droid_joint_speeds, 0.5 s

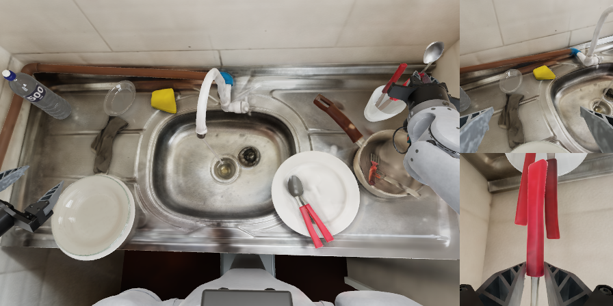R joints -94 43 80 -124 -40 9 32, 489 -383 236, 84 -24 -48, 28 96 0, 14. L joints 3 52 -23 -124 -75 41 -52, 253 403 285, 76 -29 -58, -37 -93 -1, 83. Camera 157 1 837, 26 5 -97, 0 -100 -6

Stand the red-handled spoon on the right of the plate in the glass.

[-0.70, -0.34, 0.21, 0.10, -0.49, 0.35, 0.17, 1.00, 0.00, 0.00, 0.00, 0.00, 0.00, 0.00, 0.00, 0.00]
